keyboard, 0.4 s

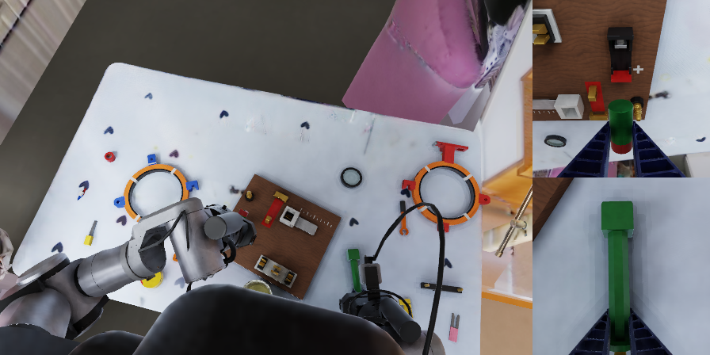R 228 900 53, -2 89 46, 100 0 5, 18. L -63 793 206, 16 94 30, -88 0 47, 22. Camera 915, 0 93 37, 100 0 0

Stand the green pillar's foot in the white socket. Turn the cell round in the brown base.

R> x18 L> f25 x22
